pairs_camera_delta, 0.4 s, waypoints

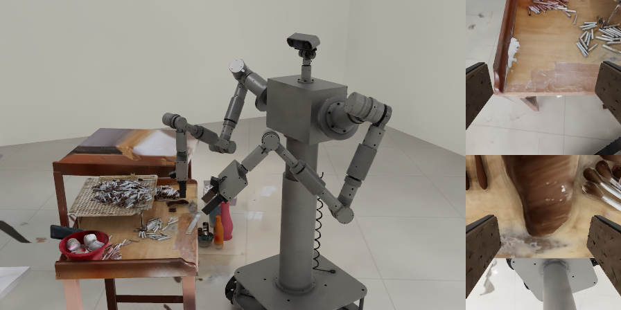R -208 151 1960, -1 94 34, -7 -34 94, 65. L -86 162 1553, -70 68 19, -7 -34 94, 78. Base. Camera 872, 0 -94 -34

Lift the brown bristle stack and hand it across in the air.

R: position x=-3 y=+34 z=+20 rotation rx=+0.6 ry=+0.9 rz=+0.2 grip=+1 | L: position x=+0 y=+0 z=+0 | base forward=+0 left=+0 turn_left=+0.0
